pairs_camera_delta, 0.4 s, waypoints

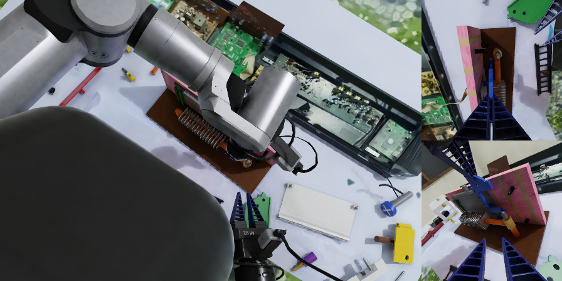R 81 134 861, -7 -93 37, 88 11 46, 25. L 79 2 816, 3 20 98, -63 76 -14, 6. Camera 989, 0 -18 -98

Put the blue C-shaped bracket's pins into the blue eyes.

R: position x=+0 y=+0 z=+0 rotation rx=+0.0 ry=+0.0 rz=+0.0 grip=+1 | L: position x=-1 y=+6 z=+33 rotation rx=+0.0 ry=-0.2 rz=-0.2 grip=-6
